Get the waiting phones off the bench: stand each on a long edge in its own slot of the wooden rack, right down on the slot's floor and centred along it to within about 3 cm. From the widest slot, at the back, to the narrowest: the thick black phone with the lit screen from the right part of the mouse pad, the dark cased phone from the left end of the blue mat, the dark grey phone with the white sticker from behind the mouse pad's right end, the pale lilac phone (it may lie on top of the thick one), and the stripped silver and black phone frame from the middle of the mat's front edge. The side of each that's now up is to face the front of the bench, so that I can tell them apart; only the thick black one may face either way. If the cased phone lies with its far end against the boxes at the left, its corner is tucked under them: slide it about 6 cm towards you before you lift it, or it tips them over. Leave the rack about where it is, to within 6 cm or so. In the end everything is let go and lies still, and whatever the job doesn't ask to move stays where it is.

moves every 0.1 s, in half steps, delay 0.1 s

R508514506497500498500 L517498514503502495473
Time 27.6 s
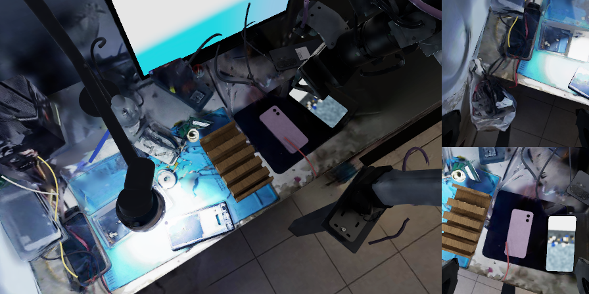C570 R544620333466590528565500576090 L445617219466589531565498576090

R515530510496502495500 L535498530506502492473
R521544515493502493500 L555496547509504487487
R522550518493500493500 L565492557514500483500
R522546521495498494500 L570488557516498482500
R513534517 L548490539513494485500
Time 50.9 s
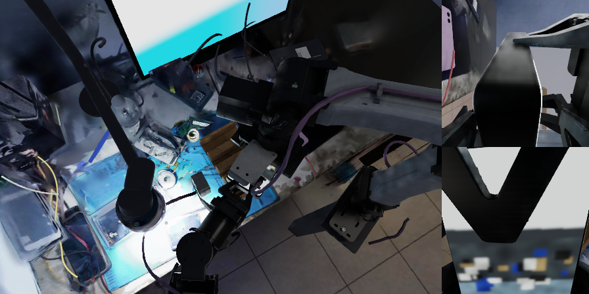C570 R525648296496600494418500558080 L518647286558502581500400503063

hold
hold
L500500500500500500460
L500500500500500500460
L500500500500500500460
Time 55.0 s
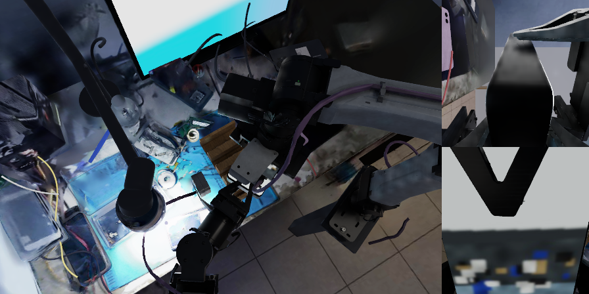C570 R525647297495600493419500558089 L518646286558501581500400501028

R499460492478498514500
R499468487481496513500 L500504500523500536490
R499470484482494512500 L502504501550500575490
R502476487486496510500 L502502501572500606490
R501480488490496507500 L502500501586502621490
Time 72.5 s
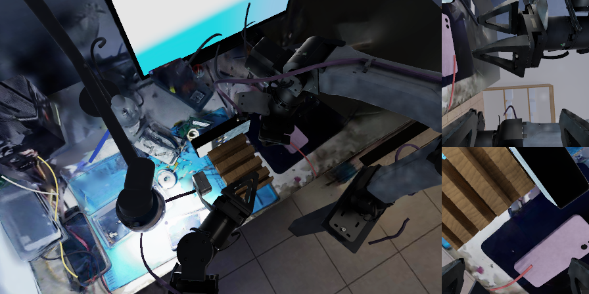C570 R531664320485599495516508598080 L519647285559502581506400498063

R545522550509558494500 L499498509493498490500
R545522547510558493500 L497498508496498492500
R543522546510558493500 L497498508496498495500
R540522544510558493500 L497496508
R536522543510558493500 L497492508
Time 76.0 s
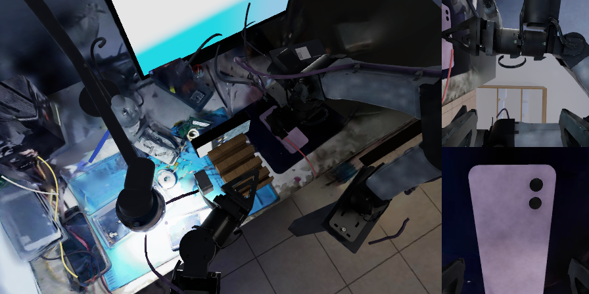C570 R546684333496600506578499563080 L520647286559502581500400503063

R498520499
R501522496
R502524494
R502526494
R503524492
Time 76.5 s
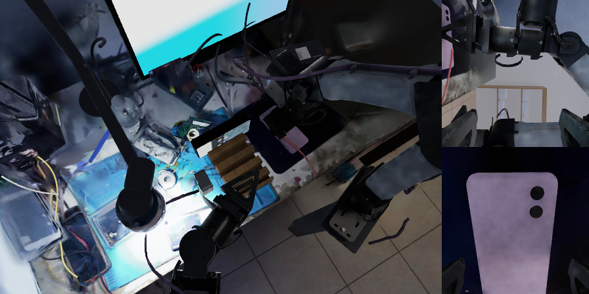C570 R546686334495600507578499562080 L520647286559502581500400503063

R503524492
R502524494
R501524496
R502524494
R502518494
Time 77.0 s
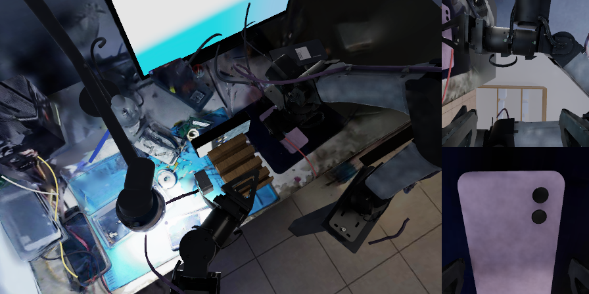C570 R546689334495600507578499562080 L520647286559502581500400503063

R502512494
R503510492
R503508492
R504508491
R504510491
R503508492
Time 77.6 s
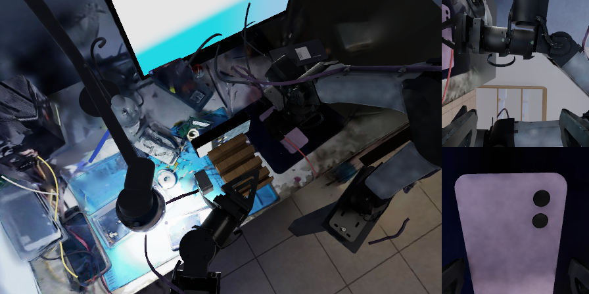C570 R546690334495600507578499562080 L520647286559502581500400503063

R502506494
hold
hold
hold
R500500500
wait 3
R500500500500500500460
R500500500500500500460
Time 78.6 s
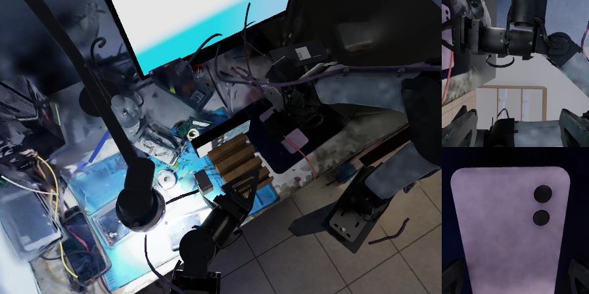C570 R546691333496600506578499562073 L520647286559502581500400503063

R502500501501500498460
R500500500500500500460
R500500500500500500460
R501484498
R502466497500496500490
R502448487500482500490
R505432476500470500490
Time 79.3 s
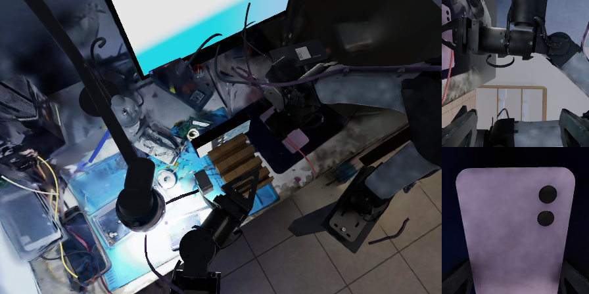C570 R546690333496600506578500563066 L520647286559502581500400503063

R501422471503456502490
R495420472505448506490
R494424471505442506490
R493428468504440505490
R491428469503438507490
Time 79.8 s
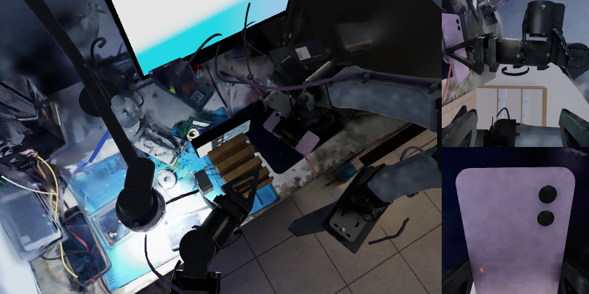C570 R549681326497600504560498580066 L520647286559502581500400503063

R488428472501438508490
R484428478501438508490
R481428482501438508490
R479428485501438508490
R479428485501438508490
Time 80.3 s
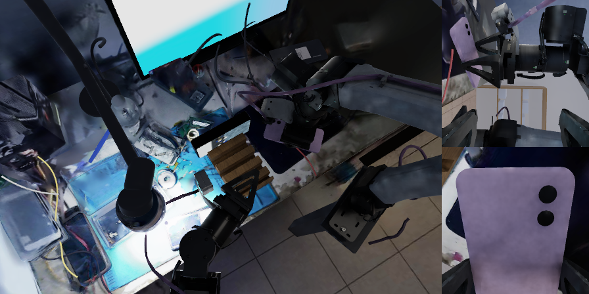C570 R547673321496600502528499596066 L520647286559502581500400503063

R476426485501438508490
R475426487500438507490
R475426487500438507490
R477430488498438506490
R480436483497438505490
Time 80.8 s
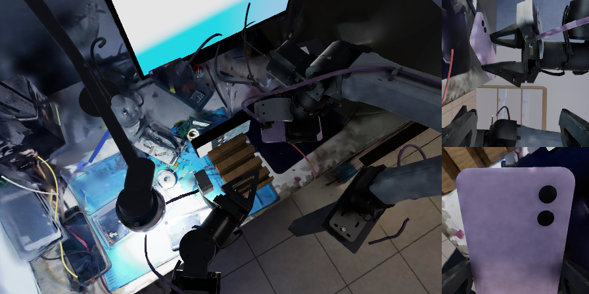C570 R543663320494600501492499600066 L520647286559502581500400503063

R484440478495438504490
R487438473497438505490
R488436472497438505490
R487438466497438505490
R486442461495438504490
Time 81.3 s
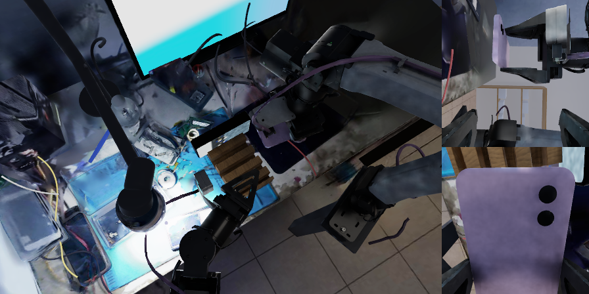C570 R540654318495600498458499591066 L520647286559502581500400503063

R480452449495438504490
R474460440495438504490
R467470429495444504490
R461476430495454504490
R466480441494466505490
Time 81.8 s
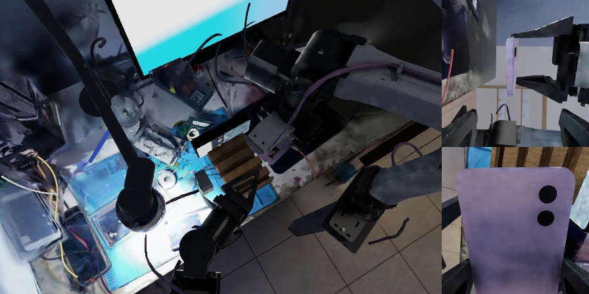C570 R534650308497600496427501569066 L520647286559502581500400503063

R471482452495480506490
R475480460495490506490
R476478465497494508490
R477480471497498508490
R477478476497502508490
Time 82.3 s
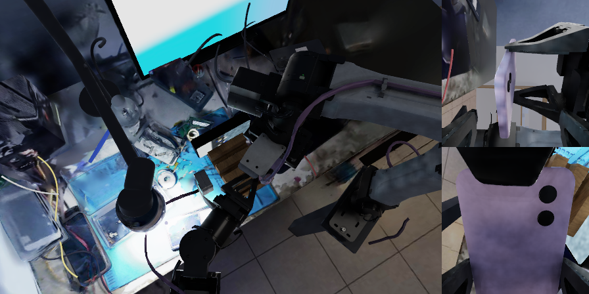C570 R530650300499600494418503558066 L520647286559502581500400503063

R478478479499502509490
R478478482497502510490
R480478480497502510490
R480478480499502509490
R482478484497502508490
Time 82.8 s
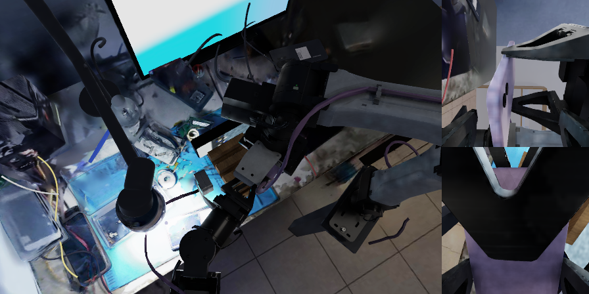C570 R528651297499600494418503557066 L520647286559502581500400503063

R485478490497502508490
R489478495497502508490
R492478494497502508490
R492478494497502508490
R492478494497502508490
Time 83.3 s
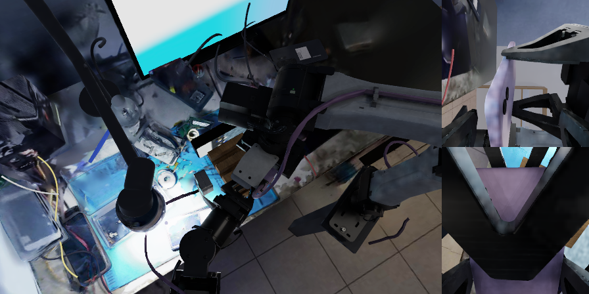C570 R526651296499600494418503558066 L520647286559502581500400503063

R494480495497500508490
R499486494
R503490495
R504492498
R503492500
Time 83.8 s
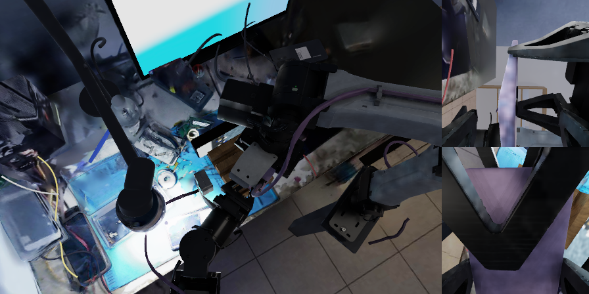C570 R525649295497600493419501558066 L520647286559502581500400503063

R503494500
R502496501
hold
hold
hold
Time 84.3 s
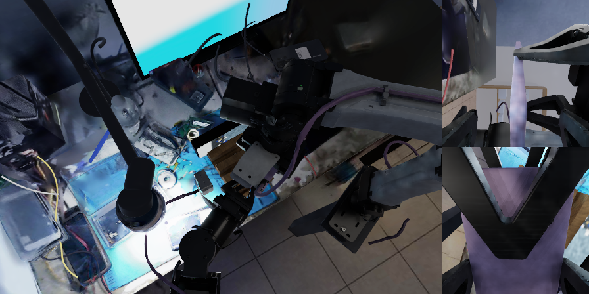C570 R525648295495600493419500558066 L520647286559502581500400503063

L498500499500500500460
L501500498500500500460
L501500498500500500460
L501500498500500500476
L498500499500500500490
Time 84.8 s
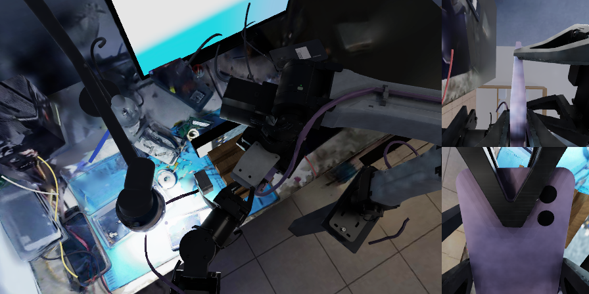C570 R525648295495600493419501558066 L520647286559502581500400503009

L498500499498500499493
L498500499498500499493
L501500498498500499493
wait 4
R499502502501500498525
R499502502501500498525
R499502502501500498522
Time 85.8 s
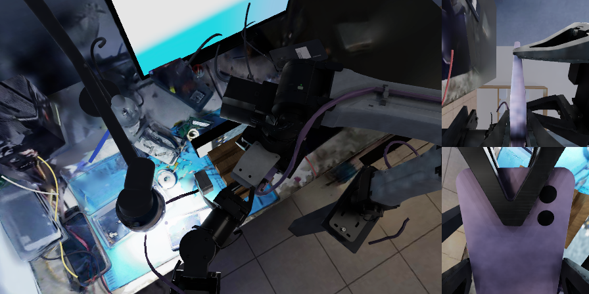C570 R525648295495600492419501558078 L520647286559503581500400504008

L500490500
L499482502509500501493
L499482502510500500493
R498496499496500502500 L499482502510500500493
R498488499494500505500 L502482501509500501493
R500476500485500511500 L500486500507500500493
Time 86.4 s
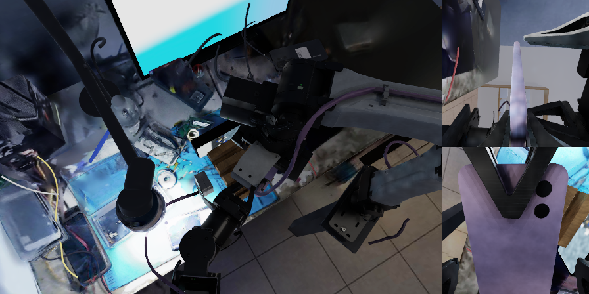C570 R525648295495600493418500558089 L520648286559504581500400505008

R501466498478500514500 L500492500
R505466496478502514500 L499492502
R507468487479500512500 L500496500528500537493
R509470484479498512500 L500500500552500575493
R509476484483498510500 L500500500573500604493
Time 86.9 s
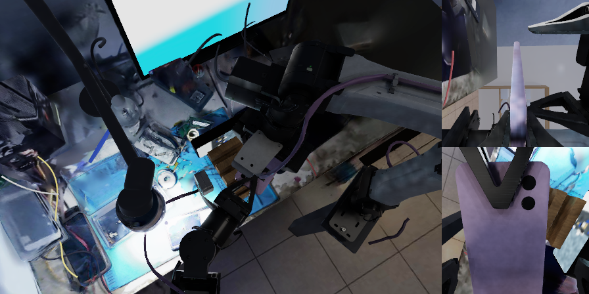C570 R524644297489598486419499558089 L520647286559502581507400497008

R507480487488498506500 L500500500584500619493
R506486485490498503500 L500500500591500627493
R507488487492500504500 L499500502593500631493
R507496487492500501500 L499500502580500612493
R507502490493502503500 L500500500567500592493
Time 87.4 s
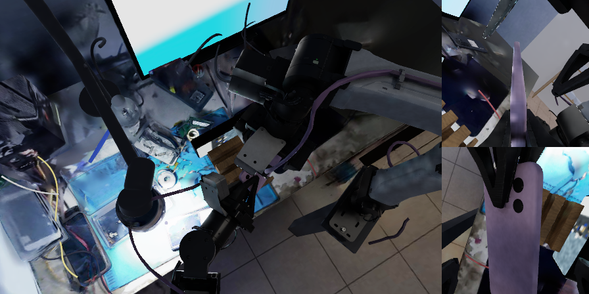C570 R525642296487598482418499558089 L519647287559502581565440454008

R507510490494502501500 L500500500554500576493
R507516493 L500502500548500567493
R505518494 L500502500540500558493
R502514494 L500502500528500540493
R501508496 L500504500517500524493
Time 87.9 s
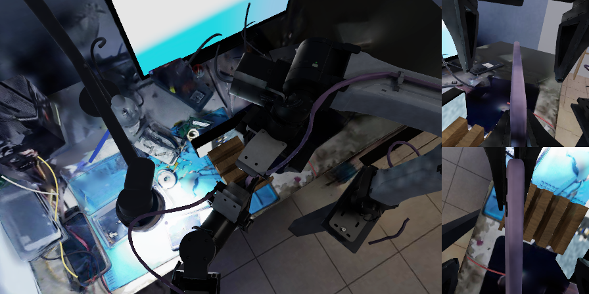C570 R525644296487597481418500557089 L519646287559502581581489442008

R502506494 L500504500508500513493
R503504495 L500504500503500507493
R505504494 L500506500
R505504494 L500506500
R503502495 L500506500
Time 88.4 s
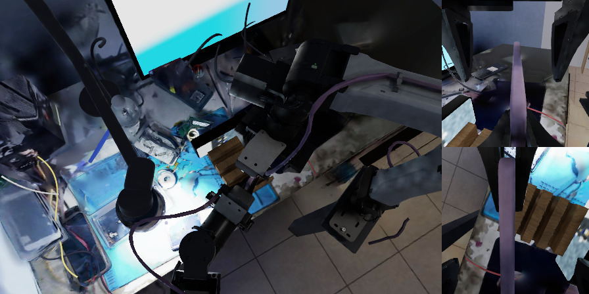C570 R525644295487597481418500557089 L519646287559501581581498441008

L500506500
L500506500
L500506500
L500506500
L500506500
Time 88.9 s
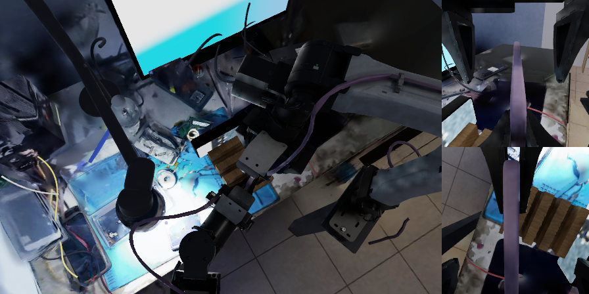C570 R525644295486597480418500558089 L519646287559501581581499441008

L500506500
L500504500
hold
hold
hold
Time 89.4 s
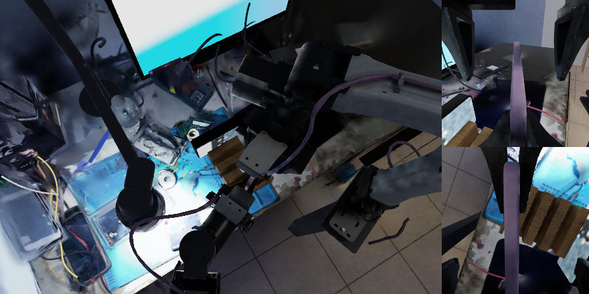C570 R525644295486597480418500558089 L519646287559502581581498441008

hold
hold
R500500500500500500460
R500500500500500500460
R500500500500500500460
R500500500500500500460
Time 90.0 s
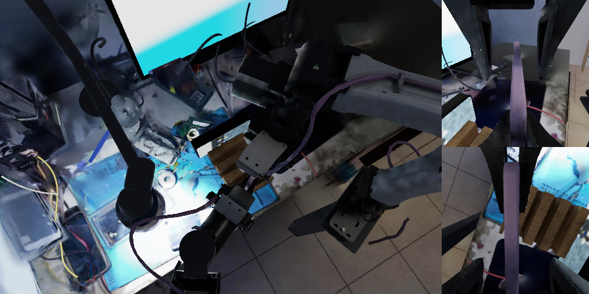C570 R525644295486597480419500558045 L519646287559502581581498441008

R500500500500500500460
R500500500500500500480
R499500502500498500494
R499500502500498500493
R499500502500498500493
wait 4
L503500500500500500540
L503500500500500500540
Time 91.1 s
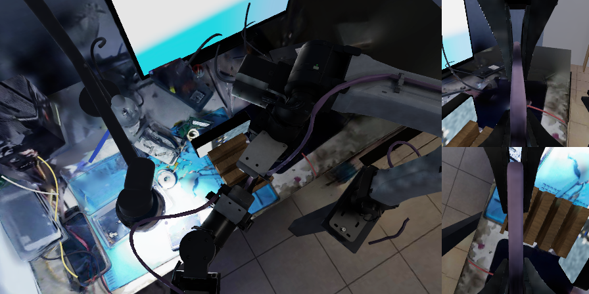C570 R526644295486597479419501558008 L519646287558502581581499442014

L500502500499500502540
L500508500497500500514
L500508500496500499507
L500508500
L500508500
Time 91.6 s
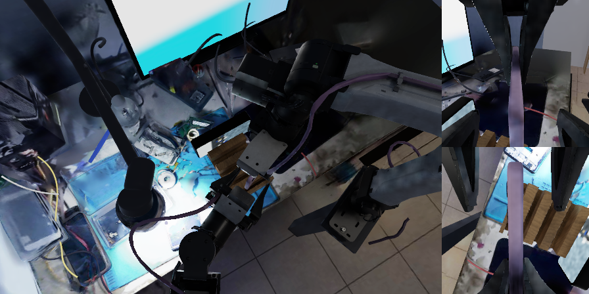C570 R526645295486597479418501558008 L519645287558501581581500442060

L500508500
R510498514 L500508500
R521498530 L500508500
R524504539500508500493 L500506500
R521508540500514500493 L500504500
R496518512500524500493
R473528490500534500493
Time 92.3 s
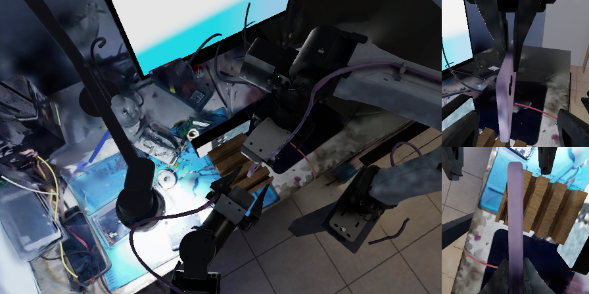C570 R528645302485597481422500563008 L519646287558502581581499442060

R454536475499542502493
R443538474500548503493
R448554483502548501493
R456566493503542502493
R462560505505534503493
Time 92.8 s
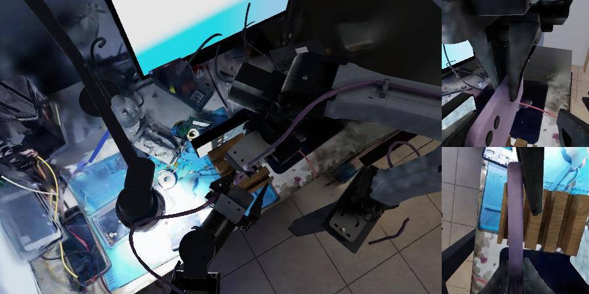C570 R522652295484597481436504576008 L518647287557503582582498443060

R467538516508524506493 L504494498
R468516521509518509493 L507492497506504502500
R469510522510514510493 L511490495506506502500
R471510523510512510493 L511490495506506502500
R472510522510512510493 L511490495506506502500
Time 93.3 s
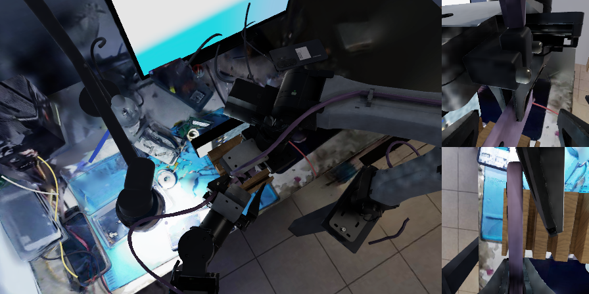C570 R522657294485597481442507581008 L517648287556504583583497444060

R471510523510512510493 L511490495506506502500
R472508522510510510493 L512490494506506502500
R472504522512506511493 L512488494507506500500
R472504522512506511493 L511486495507506500500
R471504523512506511493 L512486494507506500500
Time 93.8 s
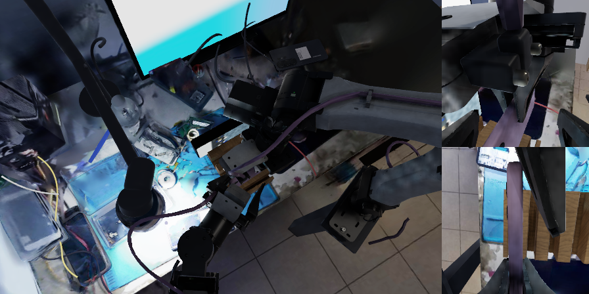C570 R522658293484597480444508582008 L517648288556505583583497444061

R473504525512506511493 L512486494507506500500
R471502523512504511493 L512486494507506500500
R471502523512504511493 L503486482507506500500
R471502523512504511493 L495484469507506500500
R473502525512504511493 L477486446504506501500
R473502527512506511493 L463486434
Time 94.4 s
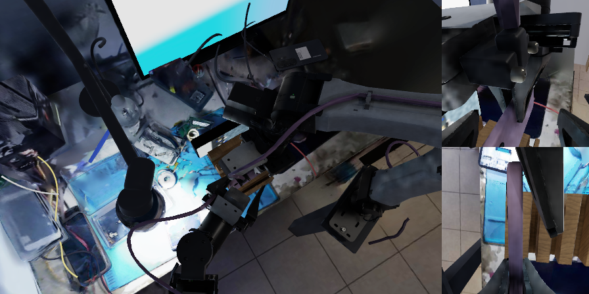C570 R521658292485597479443508581008 L516648286557503582582498444061

R477502535515508510493 L461488438
R482514529511506508493 L459498451
R497526505 L448512470493488500500
R507526490 L446520486488484499500
R510528485496496495493 L456518500488482499500
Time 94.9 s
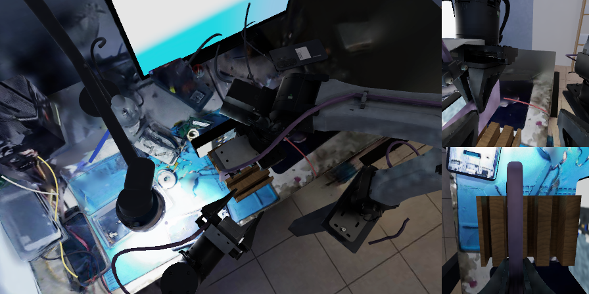C570 R517661298478597488447498585008 L515644273564499576576501436061

R508524486495496497493 L461514509491482499500
R509524484495496497493 L462516512488482499500
R510524485494496498493 L461520514488480499500
R509520484494494498493 L461522514487480498500
R509518484494494498493 L465522512487482498500
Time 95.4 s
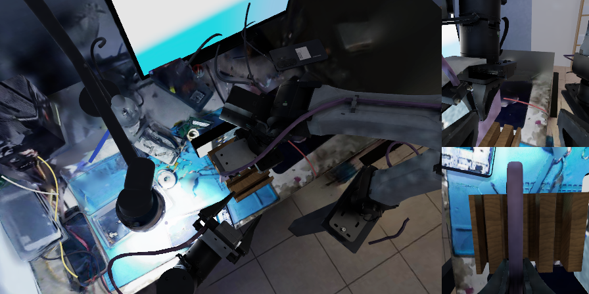C570 R517666298478597489448498585008 L514643272564498576576502436061

R507516483494494498493 L473520510488486499500
R510518483494494498493 L484514508491490499500
R510514483494494495493 L492510504493494500500
R510508483494494495493 L498506503
R510502483494494495493
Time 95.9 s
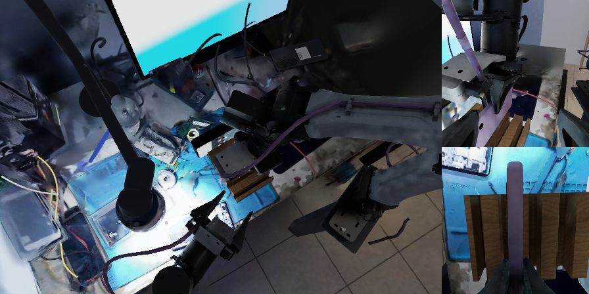C570 R517669299478597490448497586008 L510646273559502581581499441061

R510500483492494497493
R512500484492494497493
R511500481494494495493
R511500481494494495493
R512500484492494497493
R508498486494494498493
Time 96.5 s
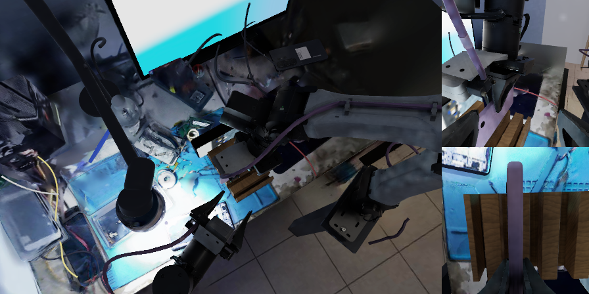C570 R517669298479597489448498586008 L510646274558503581581498442061

R504498488496496499493
R503498492
R501498496
hold
hold
